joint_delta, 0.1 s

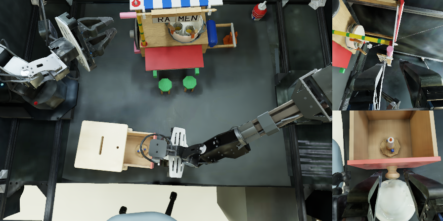R joints 28 29 5 -45 30 68, -207 55 55, 5 62 -78, 100 -8 0, 37. L joints -27 -36 49 83 73 158, 88 175 329, 73 -65 -19, 26 2 96, 23. Camera -239 26 818, 22 1 -97, 2 -100 -1

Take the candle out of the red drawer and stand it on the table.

R504487510501503500523 L478521484468525486504
